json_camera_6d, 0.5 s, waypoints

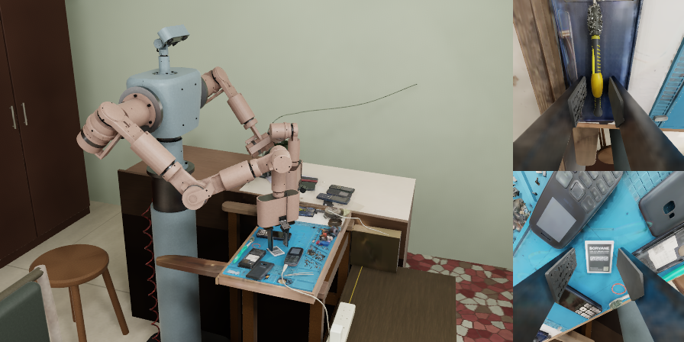R 74 250 1716, 1 93 36, -88 17 -43, 50. L 146 147 2050, 0 94 34, -27 33 -90, 28. Camera 858, 0 -94 -34
{"right": {"position": [0.074, 0.250, 1.716], "rotation": [0.468, 0.309, -0.828, -0.883, 0.174, -0.435], "gripper": 0.050}, "left": {"position": [0.146, 0.147, 2.050], "rotation": [0.961, 0.095, -0.258, -0.275, 0.328, -0.904], "gripper": 0.028}}

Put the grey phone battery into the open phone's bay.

{"right": {"position": [0.073, 0.272, 1.724], "rotation": [0.468, 0.309, -0.828, -0.884, 0.171, -0.436], "gripper": 0.048}, "left": {"position": [0.149, 0.103, 2.039], "rotation": [0.962, 0.095, -0.258, -0.274, 0.327, -0.904], "gripper": 0.028}}
